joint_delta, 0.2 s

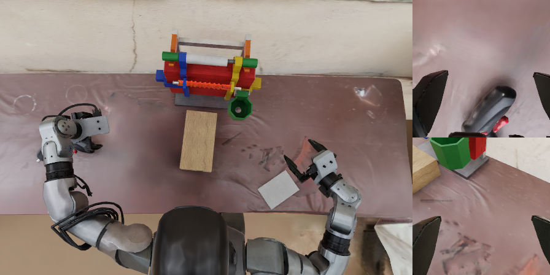R joints 11 -54 -41 -16 39 32 57, 252 -280 175, 74 48 -47, 56 -83 3, 81. L joints -61 80 -42 36 -7 -1 -82, 292 337 112, 15 -18 -97, -97 -24 -10, 81. Camera 158 2 860, 17 -1 -98, 4 -100 2

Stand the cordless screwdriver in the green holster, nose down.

R500500500500500500500501 L519524470482573446542501
